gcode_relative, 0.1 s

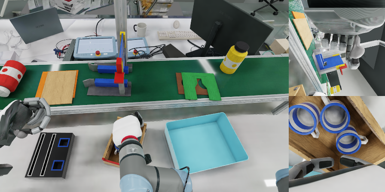R 465 23 102, 11 -18 -98, 86 50 0, 10, tips -25 107 201, -23 133 206, -33 93 138, -54 91 136, -77 93 132. L 434 274 339, 3 -100 0, 96 3 26, 0, tips 4 120 188, 7 136 190, 21 107 130, 41 110 127, 63 116 119. Camera 182 11 825, 56 -6 -83, -4 -100 5

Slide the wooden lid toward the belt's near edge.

T1 G91 G1 X0.0 Y0.0 Z0.0 A0.0 B0.0 C0.0 S15.8
T2 G91 G1 X5.3 Y-4.7 Z-6.0 A2.7 B-0.8 C0.0 S0.0
